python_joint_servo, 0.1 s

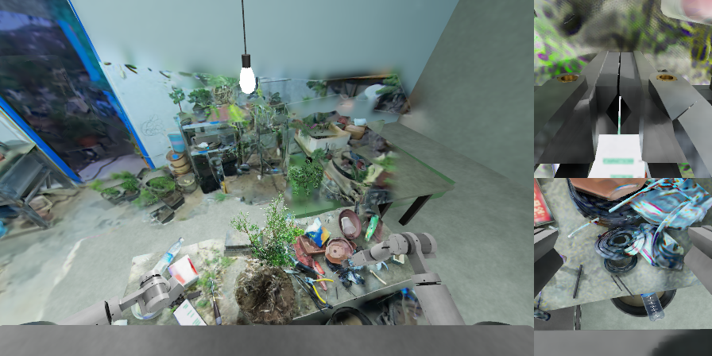R joints 92 -92 -72 -101 5 90 -6, 443 -396 149, 22 -1 -98, 13 -99 4, 74. L joints 93 87 -57 -85 -2 74 -102, 335 389 21, 6 5 -100, 78 -63 2, 1. Torso joints 59. Base. Camera 105 0 996, 73 0 -68, 0 -100 0
right.servo_j([1.613, -1.601, -1.261, -1.766, 0.089, 1.578, -0.103])
right.gripper.move(0.074)
left.servo_j([1.622, 1.512, -0.991, -1.475, -0.039, 1.284, -1.784])
left.gripper.move(0.001)
torso.move(0.059)
base.move(0.000, 0.000, 0.000)

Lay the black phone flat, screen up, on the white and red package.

left.servo_j([1.621, 1.513, -0.991, -1.473, -0.041, 1.286, -1.784])
left.gripper.move(0.003)
